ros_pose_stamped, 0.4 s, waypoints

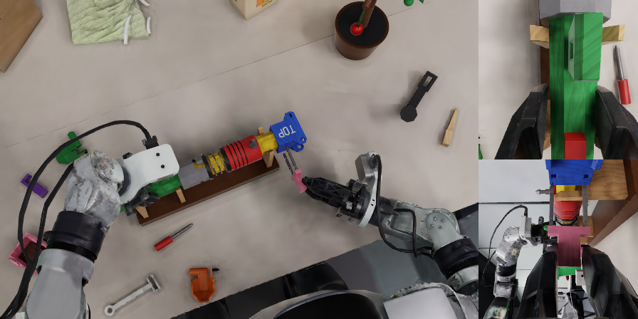R 235 -111 89, 64 77 3, 1 3 -100, 18. L 314 130 85, 2 -33 -95, -100 -7 0, 30. Camera 66 65 940, 28 -10 -96, -33 -94 0
right_pose: {position: {x: 0.2346, y: -0.1115, z: 0.0891}, orientation: {x: -0.655, y: 0.242, z: -0.242, w: 0.674}}
right_gripper: {position: 0.0176}
left_pose: {position: {x: 0.3143, y: 0.1302, z: 0.0846}, orientation: {x: 0.722, y: -0.672, z: 0.121, w: 0.114}}
left_gripper: {position: 0.0300}

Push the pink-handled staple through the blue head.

right_pose: {position: {x: 0.2357, y: -0.1130, z: 0.0877}, orientation: {x: -0.656, y: 0.242, z: -0.243, w: 0.672}}
right_gripper: {position: 0.0000}
left_pose: {position: {x: 0.3132, y: 0.1283, z: 0.0847}, orientation: {x: 0.719, y: -0.674, z: 0.121, w: 0.114}}
left_gripper: {position: 0.0000}
